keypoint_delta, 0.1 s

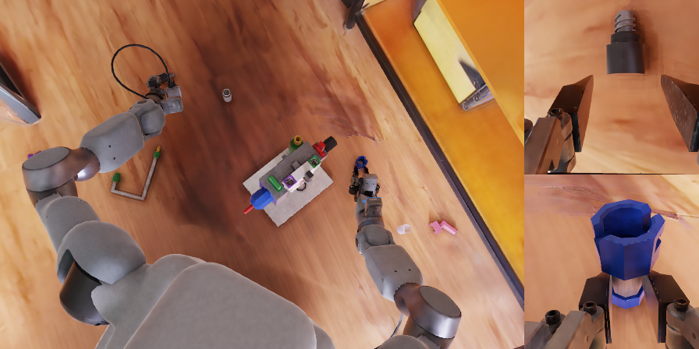R 315 1402 335, 1 50 87, 100 -1 -1, 21. L -336 1372 606, -8 73 68, 16 68 -71, 47. Camera 1427, 0 98 21, 100 0 0

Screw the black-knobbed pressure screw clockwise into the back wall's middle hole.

R500500500522500500479500500 L499512510499495505502505494
